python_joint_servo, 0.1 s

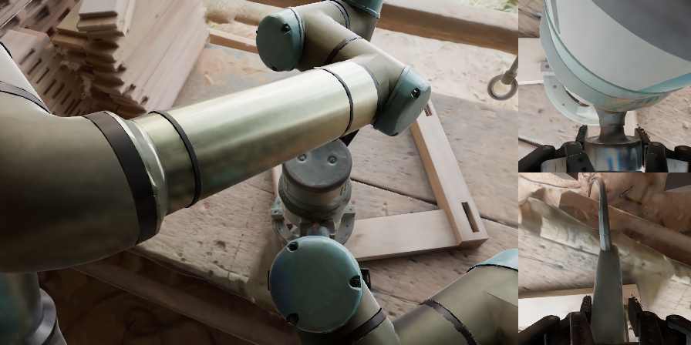R joints 127 -106 137 -134 -102 29, 250 -21 156, 29 -3 -96, -11 99 -7, 42. L joints 47 -63 85 -94 -94 -49, 490 10 130, -28 17 -94, -10 97 21, 53. Camera 71 -1 768, 50 14 -85, 14 -99 -8
right.servo_j([2.215, -1.852, 2.389, -2.331, -1.782, 0.510])
right.gripper.move(0.042)
left.servo_j([0.819, -1.107, 1.492, -1.636, -1.641, -0.857])
left.gripper.move(0.053)

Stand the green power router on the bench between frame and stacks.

right.servo_j([2.212, -1.849, 2.389, -2.324, -1.777, 0.509])
right.gripper.move(0.056)
left.servo_j([0.819, -1.107, 1.492, -1.637, -1.640, -0.857])
left.gripper.move(0.012)
